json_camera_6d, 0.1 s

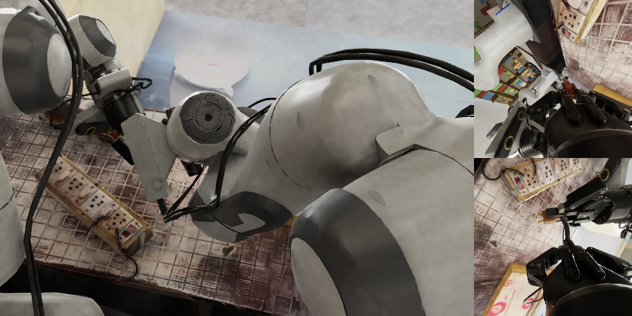R -112 -25 941, -22 8 97, -32 -95 0, 11. L -164 32 952, 46 88 -11, 45 -13 88, 19. Camera 953, 0 -58 -82
{"right": {"position": [-0.112, -0.025, 0.941], "rotation": [-0.920, 0.315, -0.234, -0.324, -0.946, 0.000], "gripper": 0.011}, "left": {"position": [-0.164, 0.032, 0.952], "rotation": [-0.762, 0.456, 0.460, 0.454, -0.132, 0.881], "gripper": 0.019}}

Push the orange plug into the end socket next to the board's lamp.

{"right": {"position": [-0.112, -0.025, 0.940], "rotation": [-0.919, 0.315, -0.236, -0.324, -0.946, -0.002], "gripper": 0.004}, "left": {"position": [-0.163, 0.031, 0.952], "rotation": [-0.762, 0.459, 0.457, 0.450, -0.132, 0.883], "gripper": 0.000}}
